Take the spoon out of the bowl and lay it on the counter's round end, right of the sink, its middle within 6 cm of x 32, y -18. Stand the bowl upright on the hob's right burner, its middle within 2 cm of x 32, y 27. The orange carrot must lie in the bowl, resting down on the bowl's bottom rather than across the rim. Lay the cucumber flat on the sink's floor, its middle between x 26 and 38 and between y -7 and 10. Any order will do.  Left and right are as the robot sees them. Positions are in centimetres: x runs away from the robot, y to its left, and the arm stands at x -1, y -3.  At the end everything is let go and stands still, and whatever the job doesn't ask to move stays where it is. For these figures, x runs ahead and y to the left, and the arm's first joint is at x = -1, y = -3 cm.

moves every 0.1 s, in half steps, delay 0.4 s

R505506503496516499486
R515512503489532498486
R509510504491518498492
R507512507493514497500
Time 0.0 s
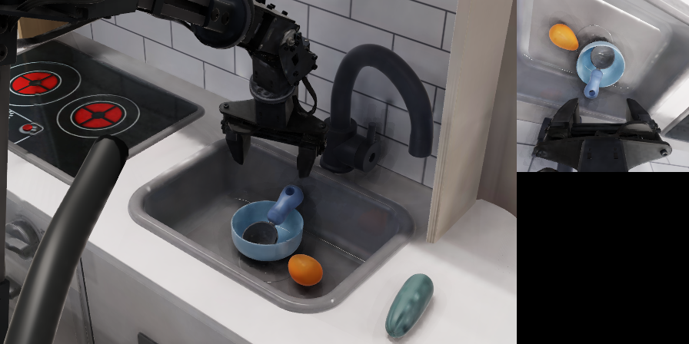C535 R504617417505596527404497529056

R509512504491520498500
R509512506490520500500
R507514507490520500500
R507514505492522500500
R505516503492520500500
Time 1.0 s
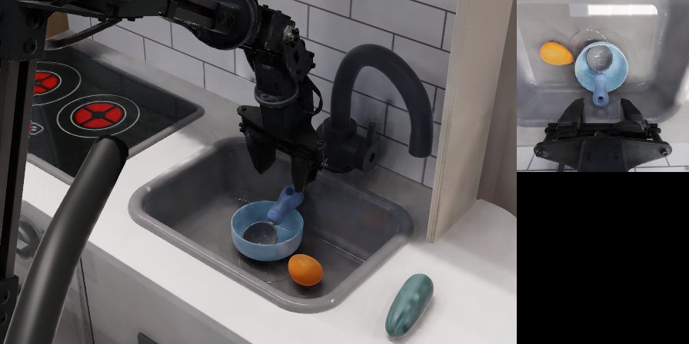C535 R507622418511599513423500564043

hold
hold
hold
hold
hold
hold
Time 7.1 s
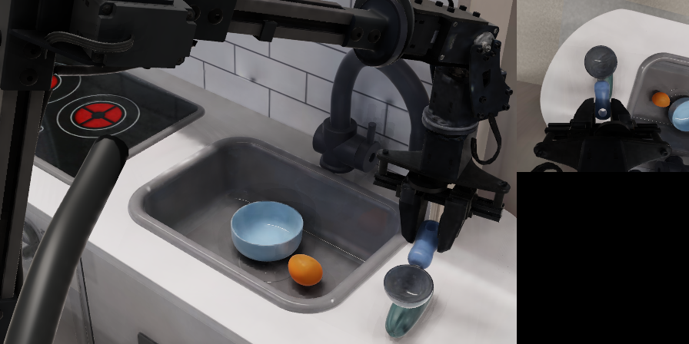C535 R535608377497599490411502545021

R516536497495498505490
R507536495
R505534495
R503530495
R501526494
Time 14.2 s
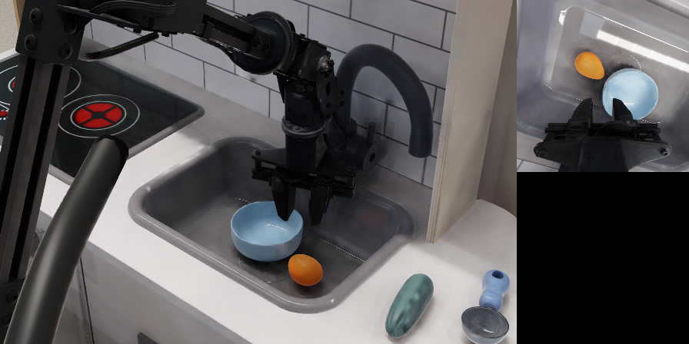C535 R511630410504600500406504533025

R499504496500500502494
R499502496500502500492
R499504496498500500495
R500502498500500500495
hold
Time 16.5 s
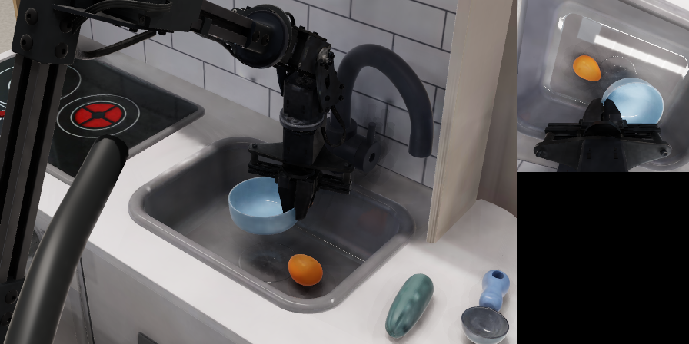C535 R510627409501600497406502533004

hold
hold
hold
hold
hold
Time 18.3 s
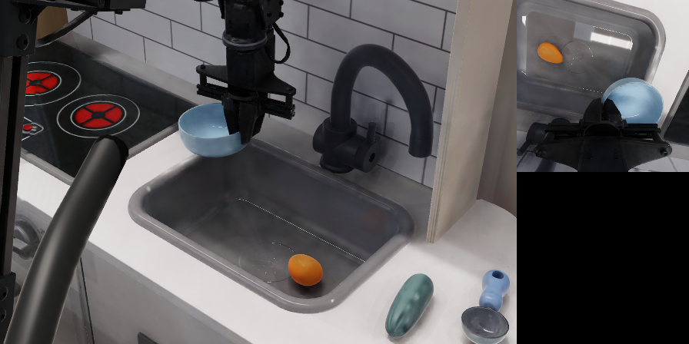C535 R496612421501600499411502545004

R427506543498502500497
R427506543498504500497
R428506540498504500497
R432512538498502500497
R441518532498502500497
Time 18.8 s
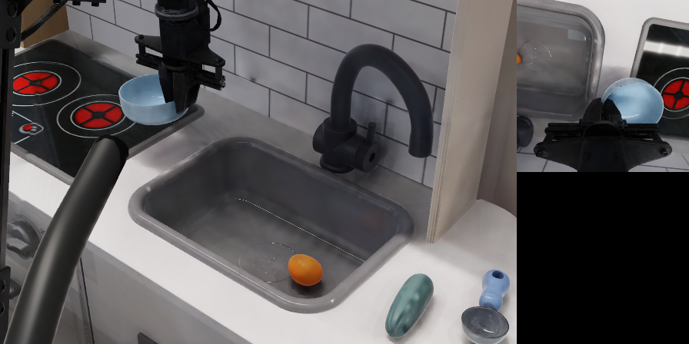C535 R480610431501600499414501551004

R454518525
R471528516498500498497
R483534507
R491536504
R493530503
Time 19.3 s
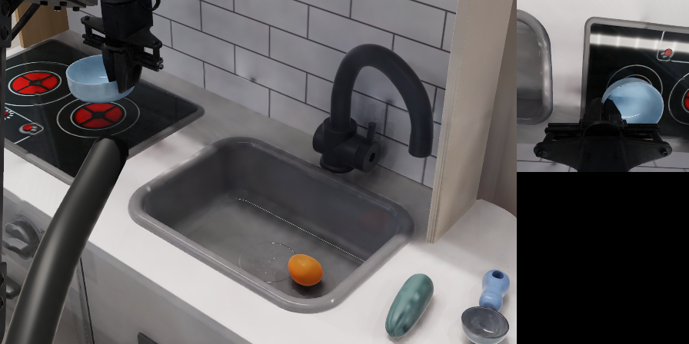C535 R465610440500600500417500556004

R494528501
R494528501
R494526503
R496524501
R498524498
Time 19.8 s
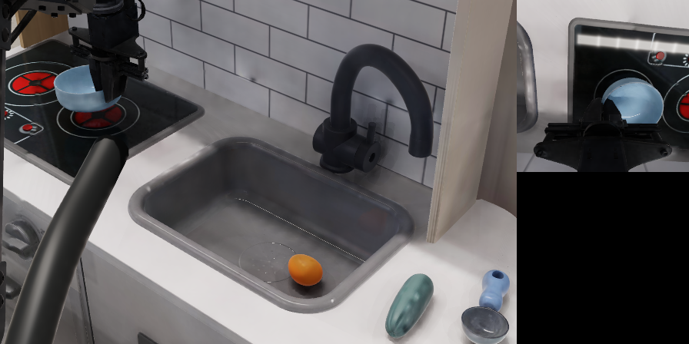C535 R462614442500600499417501556004

R498518498498502498518
R497516496496502499518
R499516496496500499513
R500512498
R500512498
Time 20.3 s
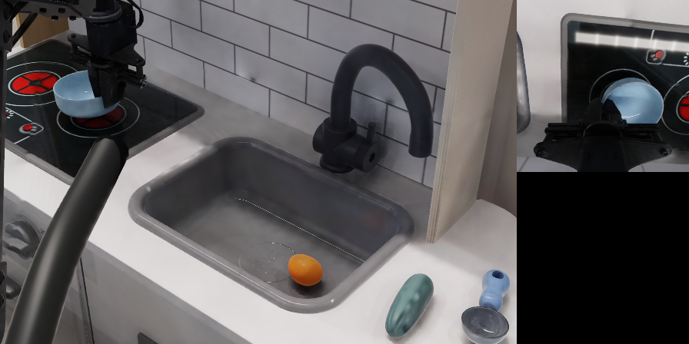C535 R461616444500600500417500556006

R499512496
R498510498
R500506498
R500504498
hold
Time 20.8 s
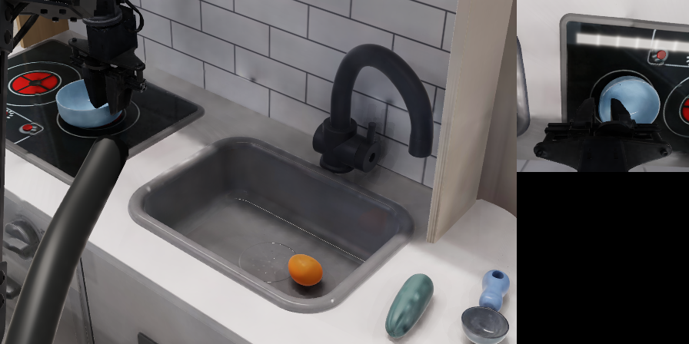C535 R461618443500600499418501557021

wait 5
R501484504
R502468510
R502446508
R503428506
R522442486504498501525
R541456468506496501525
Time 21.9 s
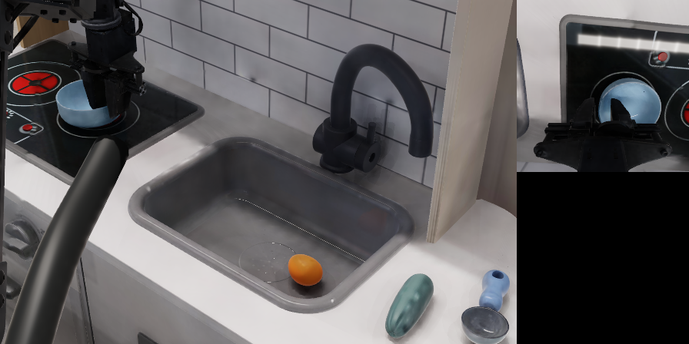C535 R461618443501600497417502556021

R548472454504498501514
R561490449
R563496449502502502500
R561494449
R559496448
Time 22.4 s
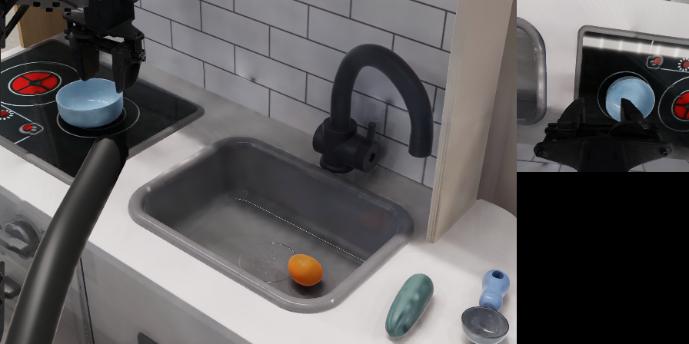C535 R463608439501600496415503553045

R559494448504502499500
R561496447
R561496447
R561496447502502502500
R561498447
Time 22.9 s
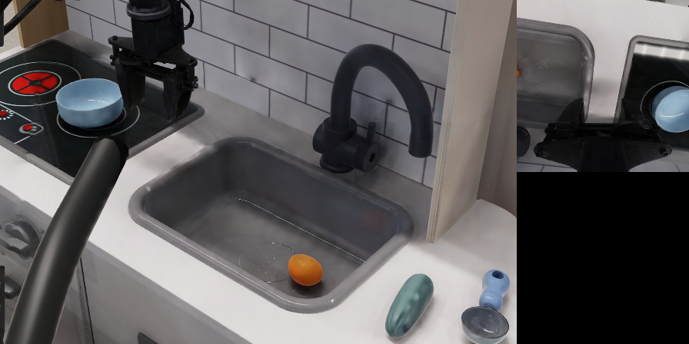C535 R477609427501600496415503552045

R561498447
R559498446
R559498446504504501500
R561498445
R559498446504504501500
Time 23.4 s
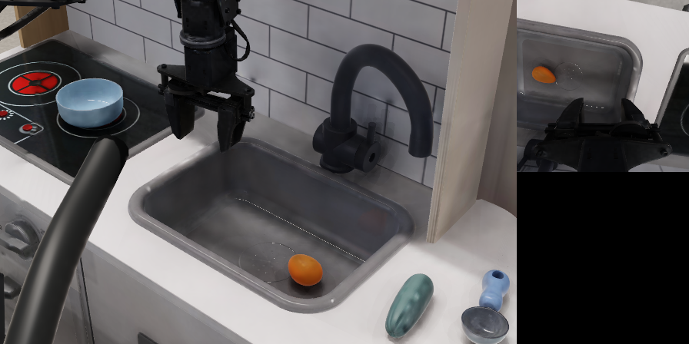C535 R490610414502600496413504550045

R559498446
R558500444
R558500444504504499500
R558500444
R558502444
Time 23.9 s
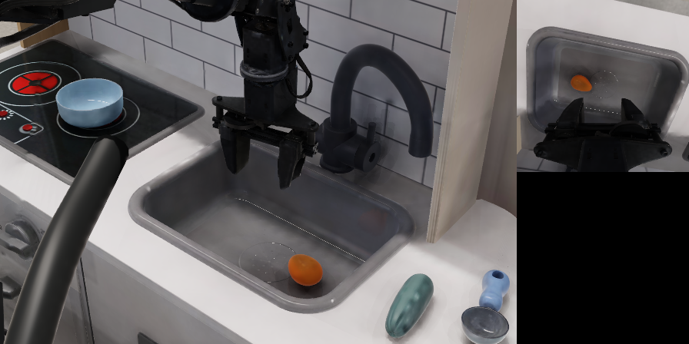C535 R503611402502600496412503548045

R558502444502504502500
R556502444
R537500462502506500500
R533498469
R535500469
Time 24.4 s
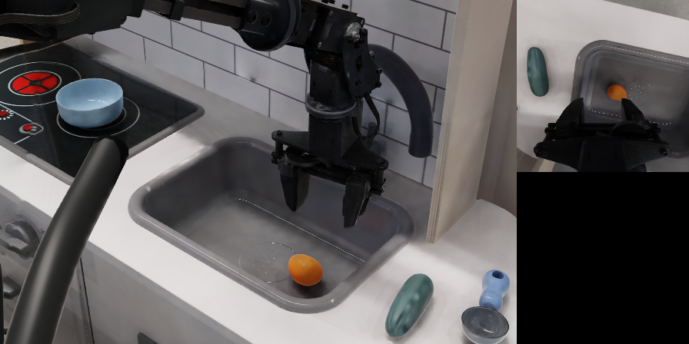C535 R516612389502600497412503547045

R538502466502502500500
R528500474
R523500481
R522500486
R524500485
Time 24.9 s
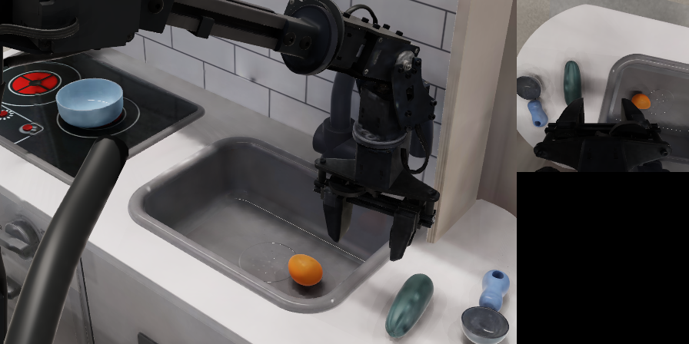C535 R523613380501600497412503547045

R524500487
R520500488
R520498488
R520498490504500497500
R520500490
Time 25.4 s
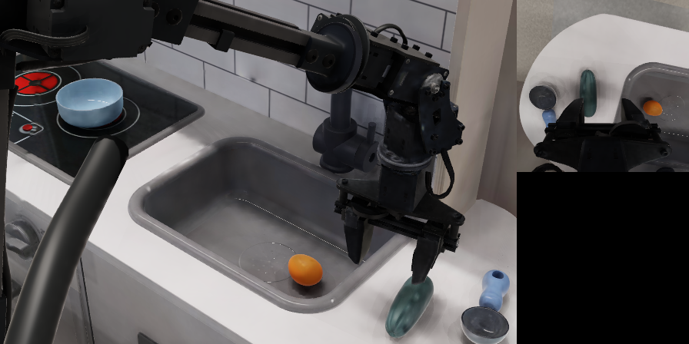C535 R527614376500600496412502547045

R515498495
R512496498
R510494500
R508494500
R508494500
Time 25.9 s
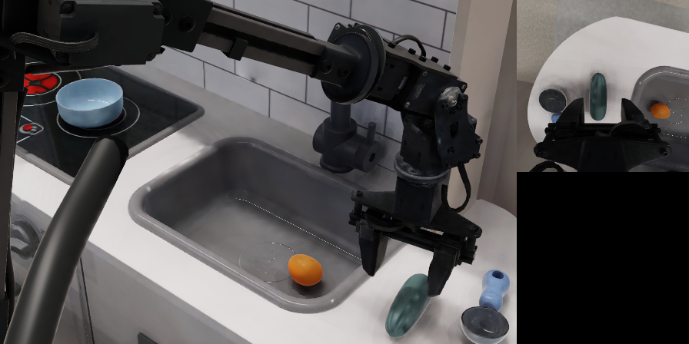C535 R529615373500600496411502546045

R508496500
R506498501
R504498499
hold
hold
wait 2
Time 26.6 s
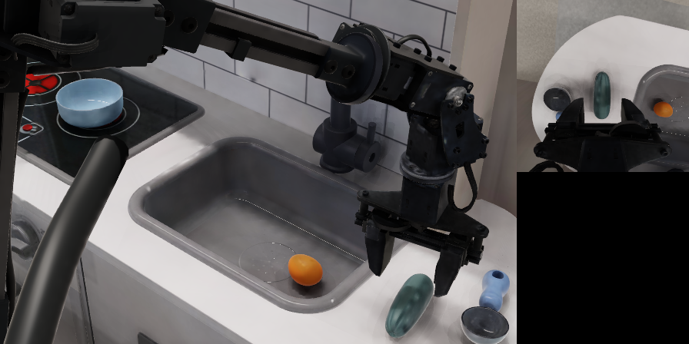C535 R530615373501600497412502547045

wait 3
R494528499
R491554496
R489544496
R486536492498500509500
R496526499
R495518497
R493512497
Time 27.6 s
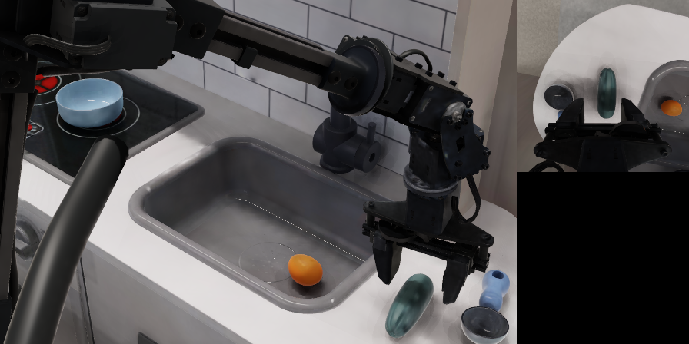C535 R532619374505600499412505547045

R495504497498502500495
R495506497498500500495
R493506497498500502466
R493506495498500502469
R493504497498500502482
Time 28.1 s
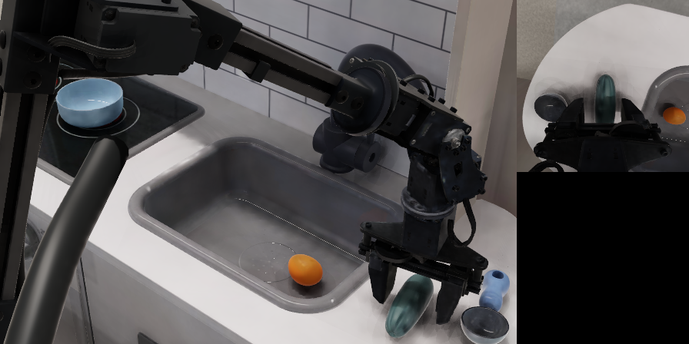C535 R532623374503600499412503547045

R495502497498500502487
R495502497498500502487
R496502499500500500487
R502486502
R509468504
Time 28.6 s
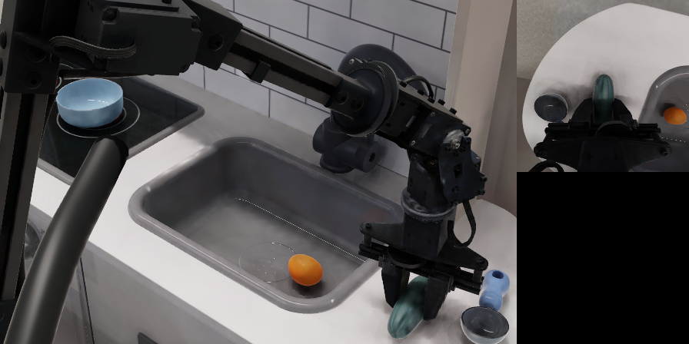C535 R532623374503600499412503547024

R509452504
R507440503
R509452504503500493490
R512470508505500493490
R509484506
R509486504
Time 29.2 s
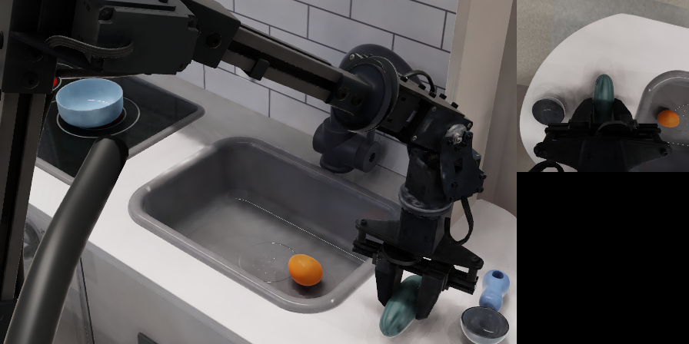C535 R530620373498600496412500547024

R509486504
R509486504
R507490505
R505494503
R502496502
hold
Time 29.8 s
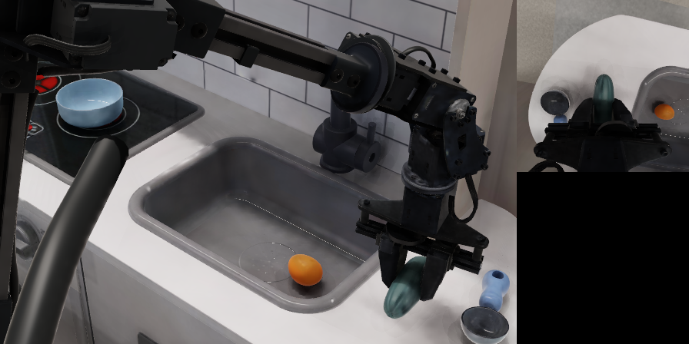C535 R530617373500600497412501547024

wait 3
R499492506500496500490
R494482513498492500490
R478490533500488498490
R461504550500482498490
R448516559500476500490
R443522562500474500490
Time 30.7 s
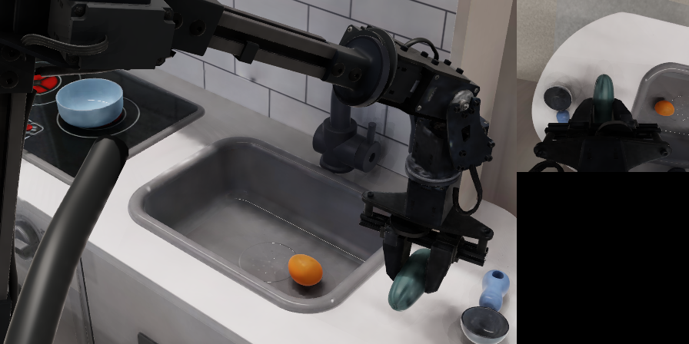C535 R531615374500600498412501547024

R439526561498476500490
R438526559498478500490
R438526559500476500490
R440528559498476502490
R440528557498476502490
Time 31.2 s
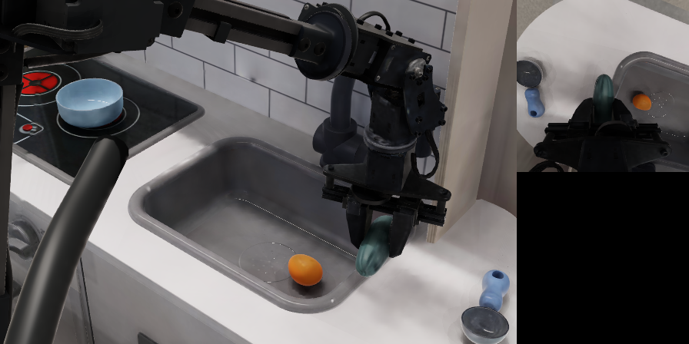C535 R524615384502600499406502534024

R438532557498476500490
R438532557498476500490
R440532557498476500490
R448544547498478500490
R458550535498480500490
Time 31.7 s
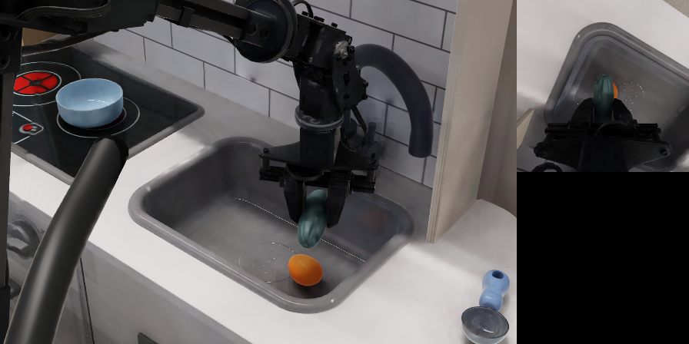C535 R512618397503600500402503518024

R470542526498484500490
R480540514496490503490
R489538508498494500490
R493534505
R493530503500494500490
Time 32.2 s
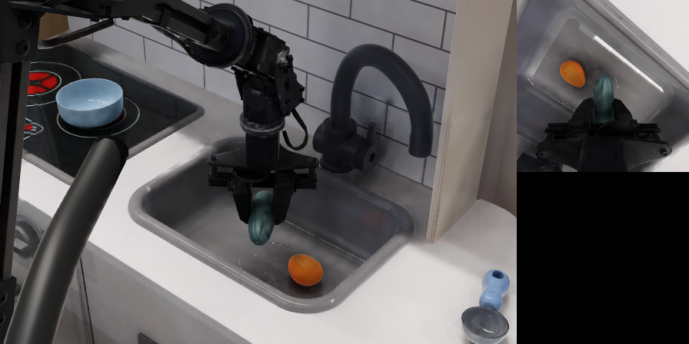C535 R501627407503600499400503503024

R492526502498494500490
R492524500
R494526499
R494518501
R494518499
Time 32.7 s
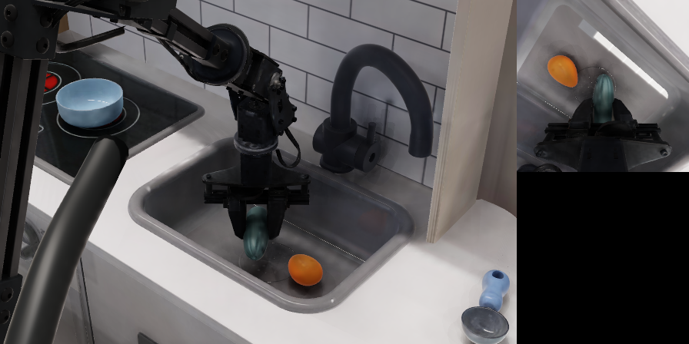C535 R501633409503600499400503501024

R494518499
R492518500500496500515
R494512499500496500515
R494510499498496500511
R492506500
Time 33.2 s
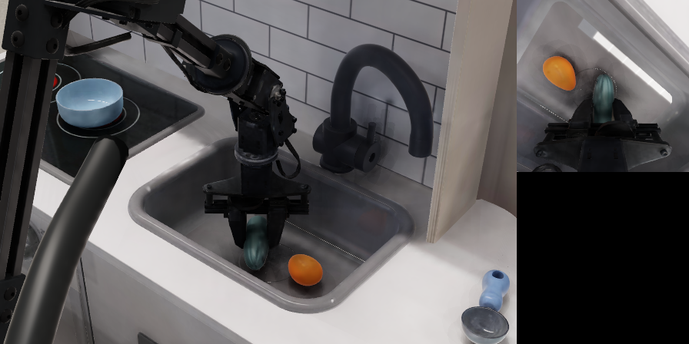C535 R501636409503600499400503500024

R491508498
R492510500
R496506499
R498504498
hold
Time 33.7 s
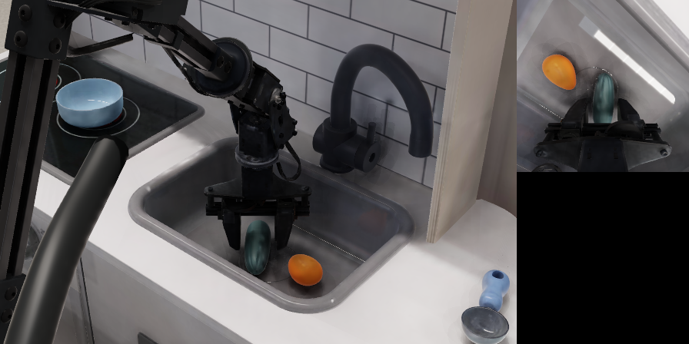C535 R501636410503600500400503500037

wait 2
R503486506
R506470511
R506450509502494500500
R509438506502488500500
R525444491504480497516
R538458476506474497516
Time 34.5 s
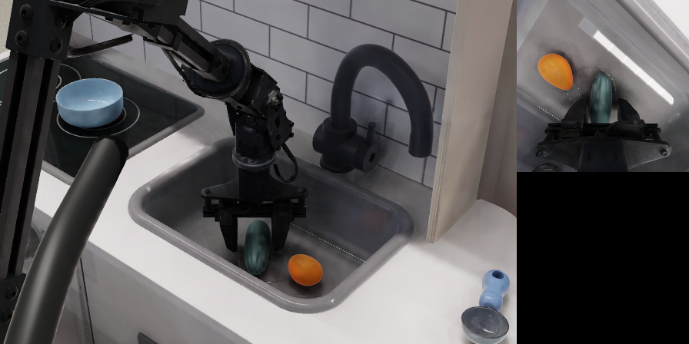C535 R500637409502600499400502499037

R540474466502478500509
R541486461502484500500
R534494465500490500500
R522496475500496500500
R517496482500496500500
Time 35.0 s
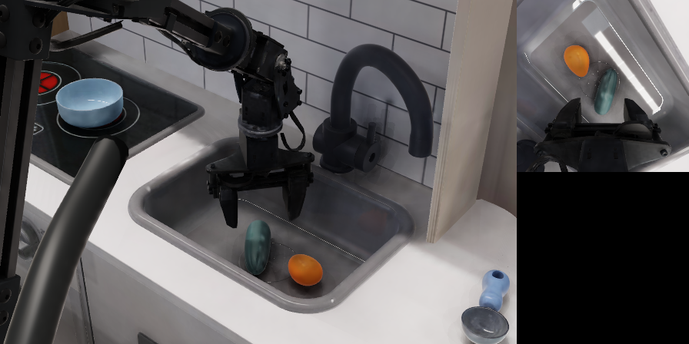C535 R503627409503600500403503478052

R517498480500494500500
R519496480500494500500
R517498480500496500500
R515498483500496500500
R515498481500496500500
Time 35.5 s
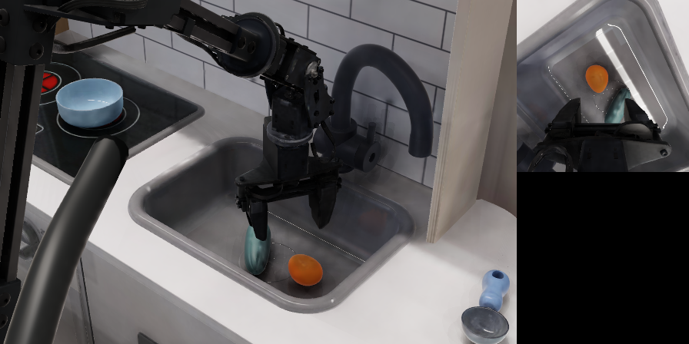C535 R509627404503600500406503467053

R515496483500496500500
R511498486
R507496493
R505496495
R503496495
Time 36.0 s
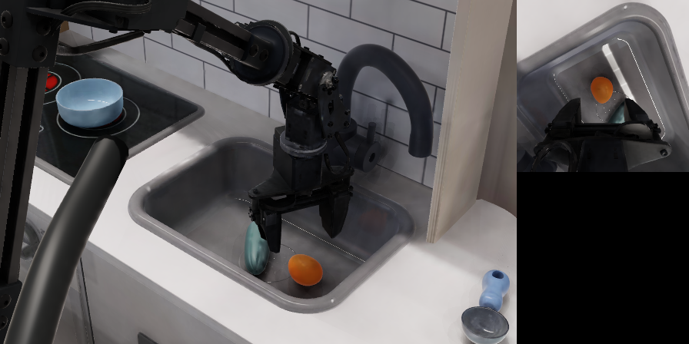C535 R511627400502600500408502460053

R505496495
R503496495
R503496495
R502498498
hold
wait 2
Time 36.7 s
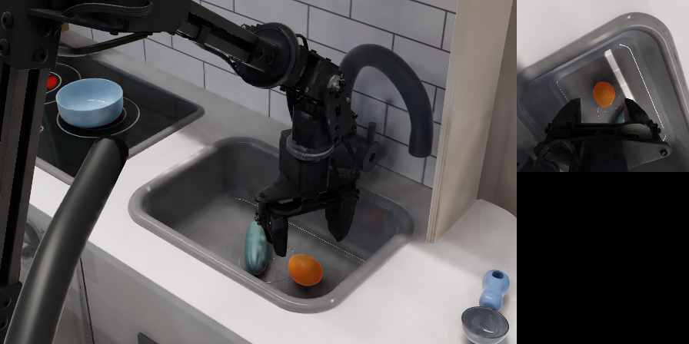C535 R512627399502600500408502460053

R497528496
R495556493
R499558494
R500552498
R500532502
R500516500
R500506502502500500494
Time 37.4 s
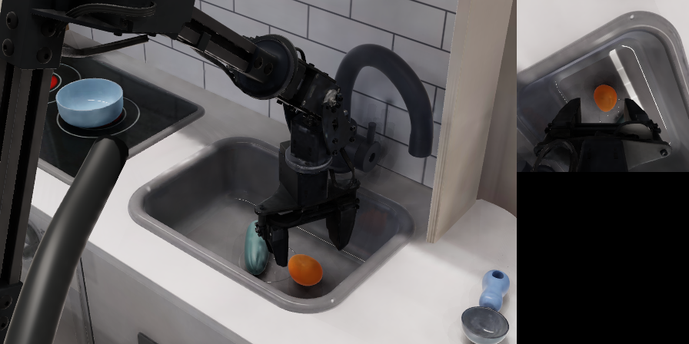C535 R513631399504600501408504460053

R502504502502500500494
R500504502500500500465
R498504500500500502468
R500504500500500502481
R500504500500500500487
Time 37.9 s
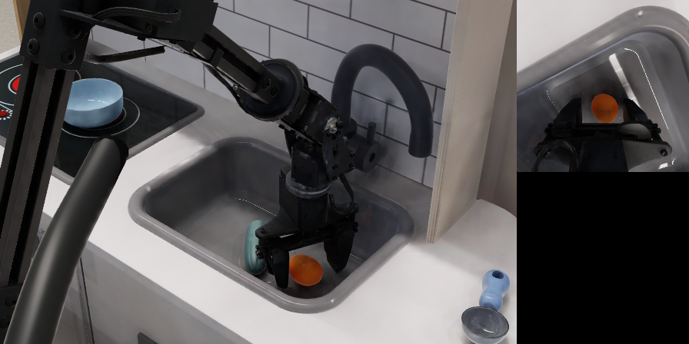C535 R513636399504600501408504460049

R500504500500500500487
R500502500500500500488
R503486506
R508470509
R507446507
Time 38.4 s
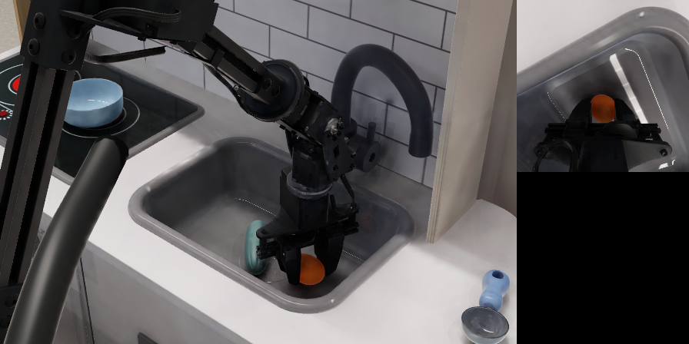C535 R513636399503600501408504460029

R503426506
R505440507
R508466509505500495490
R505484507
R505488505
R505488505
R505488505
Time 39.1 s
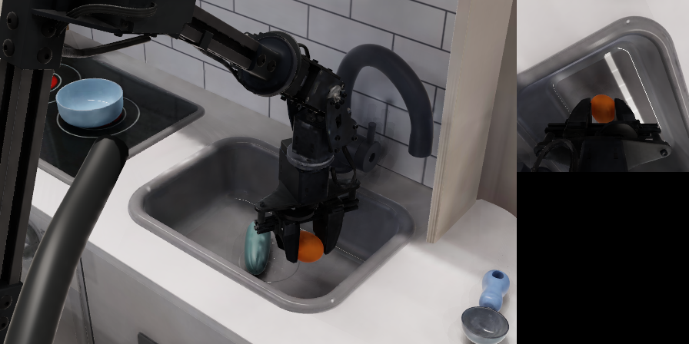C535 R512629398501600499408501460029

R503490504
R502494502
R502496502
hold
hold
hold
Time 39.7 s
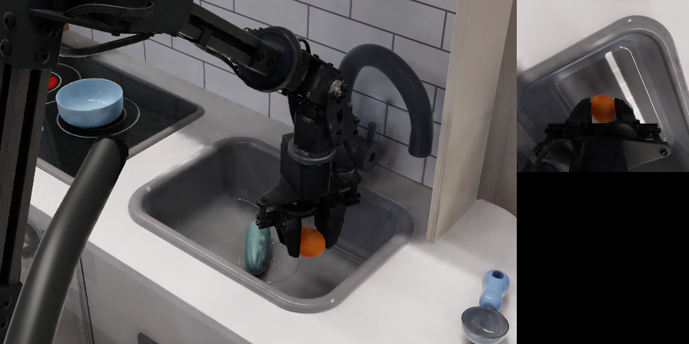C535 R513628399502600500409502460029

hold
R489496508
R481492516
R463486532
R450480544
R439480553
R437480553500494500490
